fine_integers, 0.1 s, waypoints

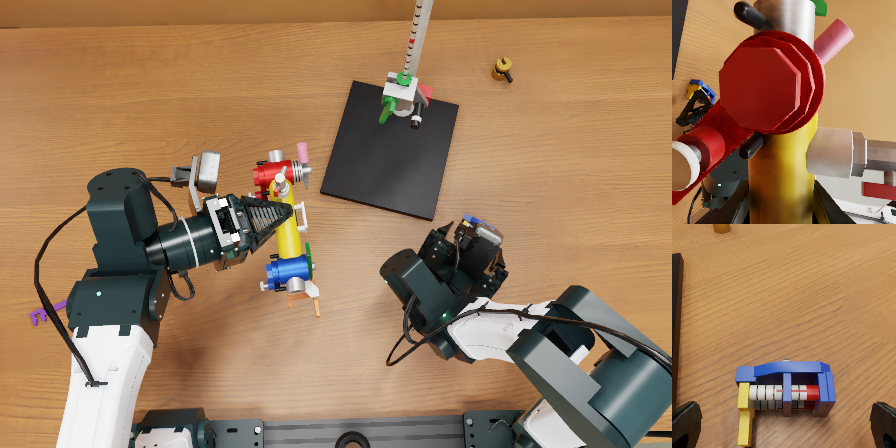R 294 -188 52, 75 -50 -43, -55 -83 0, 85. L 264 99 283, 35 -91 -24, -2 -26 97, 28. Camera 34 43 928, 32 -1 -95, -3 -100 0
29443,-18820,5246,23152,-6987,14676,8464,26410,9892,28308,18073,2287,3388,2774

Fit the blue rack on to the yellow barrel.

30294,-19391,4758,23129,-7020,14692,8364,26426,9898,28270,18062,2309,3293,0
